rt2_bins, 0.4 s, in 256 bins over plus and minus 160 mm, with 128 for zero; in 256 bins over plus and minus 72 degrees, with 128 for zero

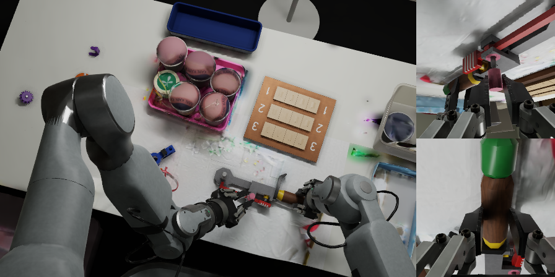R 332 -137 19, 2 26 -97, -100 5 0, 28. L 303 -21 58, 47 -52 -71, 75 66 1, 14. Camera 142 42 1317, 22 6 -97, 26 -97 0

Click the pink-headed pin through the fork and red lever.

0 128 128 128 128 128 128 255 128 129 119 128 128 128 255
